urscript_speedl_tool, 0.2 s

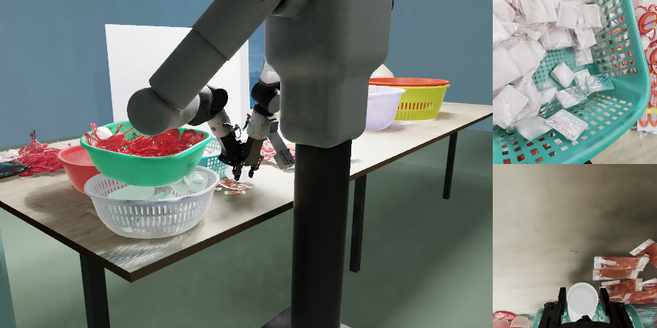R -7 355 1223, -26 91 33, -78 0 -62, 44. L -23 333 1240, 31 84 45, 71 -52 47, 0. Camera 384, 0 26 97, 100 0 0

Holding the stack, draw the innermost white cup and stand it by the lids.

speedl(in_tool([0.000, 0.000, 0.000, 0.00, 0.00, 0.00]), a=5) # right
rq_move(117) # right
speedl(in_tool([0.000, 0.000, 0.000, 0.00, 0.00, 0.00]), a=5) # left
rq_move(255) # left
